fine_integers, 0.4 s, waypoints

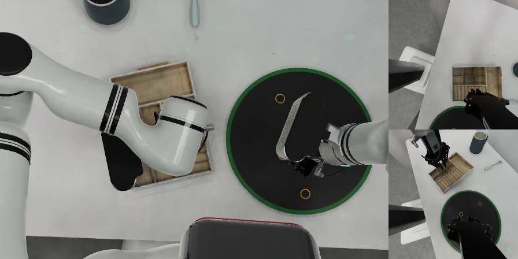R 250 -111 105, 9 25 -96, 94 -34 0, 24. L 249 116 103, 14 5 -99, 94 31 14, 10. Camera 76 50 1067, 20 2 -98, 10 -99 0
25039,-11149,10480,-24284,-16998,-3321,2438,24943,11633,10347,17843,24760,1791,1008

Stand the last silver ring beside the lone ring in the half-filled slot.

25057,-11238,10487,-24179,-16926,-3479,2364,25376,13286,10747,17701,24802,1699,1003
